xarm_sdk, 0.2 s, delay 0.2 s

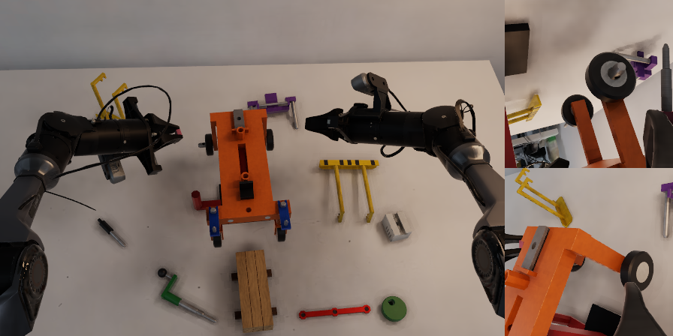R 529 -109 148, 43 77 -47, 38 -62 -68, 31. L 529 157 128, 45 -67 -59, 89 34 30, 12. Camera 15 26 813, 54 -2 -84, -3 -100 0
right.set_servo_cartesian([529.0, -108.5, 148.1, -124.3, -34.4, -8.2])
right.set_gripper_position(261)
left.set_servo_cartesian([528.8, 157.3, 127.9, 153.0, 48.7, 89.9])
left.set_gripper_position(102)

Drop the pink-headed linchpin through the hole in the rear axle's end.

right.set_servo_cartesian([529.0, -108.5, 148.1, -124.3, -34.4, -8.3])
left.set_servo_cartesian([535.2, 133.3, 131.6, 165.1, 59.2, 106.3])
left.set_gripper_position(0)
